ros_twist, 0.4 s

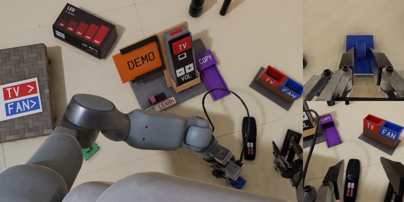R 296 -320 220, 77 25 -59, 31 -95 -1, 54. L 173 -243 25, -33 -63 -71, -89 46 0, 21. Camera 101 41 1190, 24 5 -97, 20 -98 0

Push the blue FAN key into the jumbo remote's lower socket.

right_twist: {linear: {x: -0.017, y: 0.009, z: 0.023}, angular: {x: -0.08, y: -0.06, z: 0.06}}
right_gripper: {position: 0.054}
left_twist: {linear: {x: -0.005, y: 0.001, z: 0.028}, angular: {x: 0.01, y: -0.01, z: 0.00}}
left_gripper: {position: 0.000}
